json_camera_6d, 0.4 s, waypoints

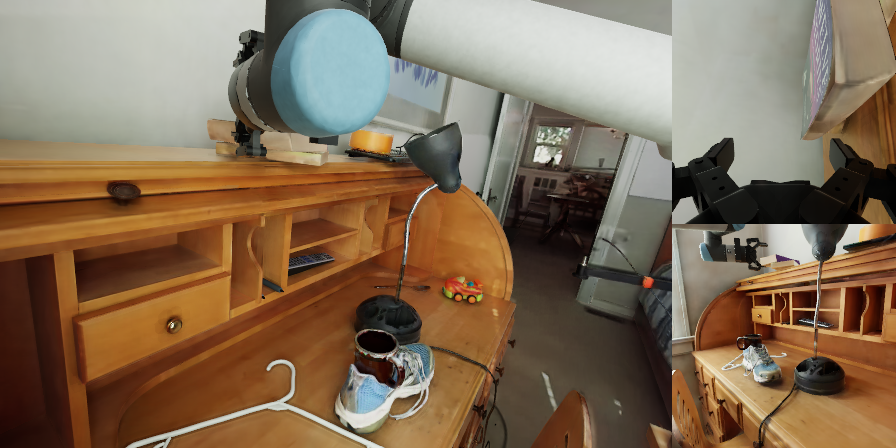R -134 -173 458, -47 -27 84, -11 96 25, 85. Camera 465, 11 -96 -25
{"arm": {"position": [-0.134, -0.173, 0.458], "rotation": [0.877, -0.028, 0.481, -0.106, 0.963, 0.248], "gripper": 0.085}}

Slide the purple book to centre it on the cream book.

{"arm": {"position": [-0.129, -0.178, 0.470], "rotation": [0.876, -0.026, 0.481, -0.108, 0.962, 0.249], "gripper": 0.085}}
